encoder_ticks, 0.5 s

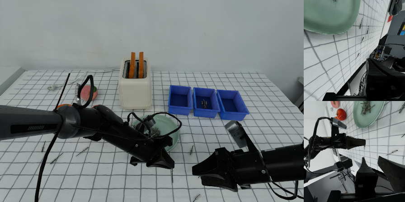R joints 14 70 -27 71 50 -22, 179 -89 139, 14 78 -62, -11 -61 -79, 38. L joints -30 103 -53 -72 49 26, 228 -21 95, -14 -76 -63, -3 -64 77, 1. Camera 18 37 513, 74 -2 -67, -2 -100 2
2207,2843,1742,2850,2614,1803,38,1702,3215,1441,1234,2609,2343,1

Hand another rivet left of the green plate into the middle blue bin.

2211,2851,1746,2857,2611,1797,38,1664,3251,1411,1125,2638,2443,0
